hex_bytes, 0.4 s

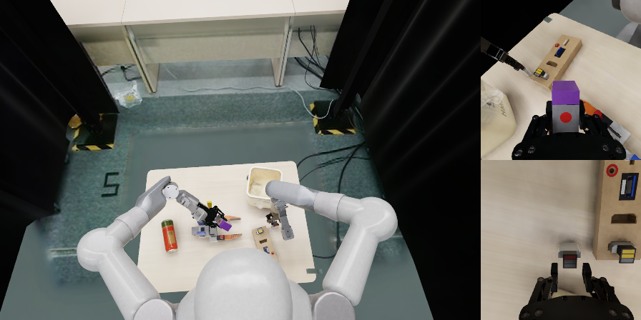R 142 1217 318, 5 99 -16, -96 0 -28, 32. L -100 1141 294, 77 51 -39, -58 32 -75, 30. Camera 1299, -1 89 46, 100 2 0

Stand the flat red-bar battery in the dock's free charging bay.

8008008008008008008827AF87077C5BB6469E0FFF
